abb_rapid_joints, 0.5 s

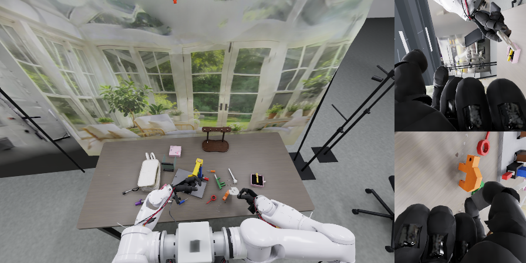R joints -32 9 -20 -123 45 6 -16, 304 -288 127, 24 88 -41, -58 47 67, 19, tips -14 -135 205, -4 -156 196, -10 -118 108, 4 -116 106, 15 -113 97. L joints 100 -65 -73 -115 -17 2 -38, 301 -26 313, -43 -79 45, 74 -59 -33, 22, tips -13 142 197, -3 159 184, -8 128 111, 4 125 96, 20 119 86. Camera -103 -8 1268, 65 -3 -76, -5 -100 -1
T_ROB_R: MoveAbsJ [-31.7,8.7,-19.8,-123.0,45.0,6.2,-16.2], vmax, fine, tool0;
T_ROB_R: g_MoveTo 18.8;
T_ROB_R: Set_thumb [-14.5,-135.2,204.9];
T_ROB_R: Set_index [-3.8,-155.7,196.0];
T_ROB_R: Set_middle [-9.8,-117.6,108.0];
T_ROB_R: Set_ring [4.2,-115.5,106.5];
T_ROB_R: Set_little [15.2,-112.7,96.6];
T_ROB_L: MoveAbsJ [100.1,-65.3,-73.1,-115.3,-17.4,2.1,-38.2], vmax, fine, tool0;
T_ROB_L: g_MoveTo 21.6;
T_ROB_L: Set_thumb [-12.9,142.1,196.8];
T_ROB_L: Set_index [-2.8,158.5,183.6];
T_ROB_L: Set_middle [-7.9,128.4,111.2];
T_ROB_L: Set_ring [4.3,124.9,96.3];
T_ROB_L: Set_little [20.3,118.7,86.2];

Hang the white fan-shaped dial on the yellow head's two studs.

T_ROB_R: MoveAbsJ [-27.9,11.0,-15.6,-126.2,64.5,11.8,-3.0], vmax, fine, tool0;
T_ROB_R: g_MoveTo 0.0;
T_ROB_R: Set_middle [-9.7,-117.6,108.1];
T_ROB_R: Set_little [15.1,-112.8,96.4];
T_ROB_L: MoveAbsJ [103.3,-72.2,-68.5,-102.9,-26.5,1.5,-41.1], vmax, fine, tool0;
T_ROB_L: g_MoveTo 21.3;
T_ROB_L: Set_middle [-8.0,128.5,111.1];
